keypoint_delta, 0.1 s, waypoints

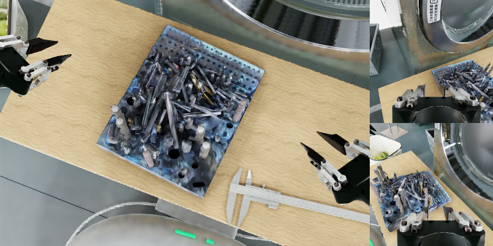R 195 706 125, -41 69 60, 82 -1 57, 29. L -200 711 273, 50 70 50, 71 0 -70, 30. Camera 1221, 0 98 21, 100 0 0

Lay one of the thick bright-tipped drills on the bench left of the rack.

R503503497504501500496503494 L497499501497501503503501497
